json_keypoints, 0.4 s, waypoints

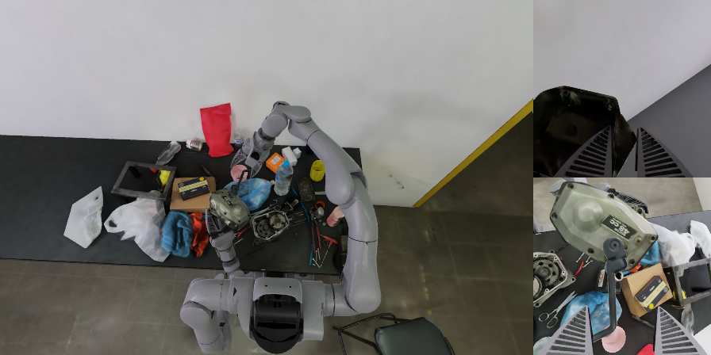R 500 154 496, -10 43 -90, 31 87 38, 80. L 345 272 423, 61 26 75, -55 82 16, 29. Camera -97 23 1524, 48 2 -88, 4 -100 0
{"right": {"points": [511.4, 102.6, 603.4, 484.7, 110.1, 476.3, 515.4, 197.7, 514.7]}, "left": {"points": [272.7, 241.0, 332.3, 331.9, 291.9, 426.7, 359.0, 251.4, 418.6]}}

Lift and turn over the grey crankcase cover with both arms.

{"right": {"points": [505.7, 127.5, 613.6, 466.0, 147.3, 490.9, 522.8, 223.8, 527.3]}, "left": {"points": [272.9, 241.0, 332.2, 340.0, 280.1, 424.2, 351.0, 263.7, 420.9]}}
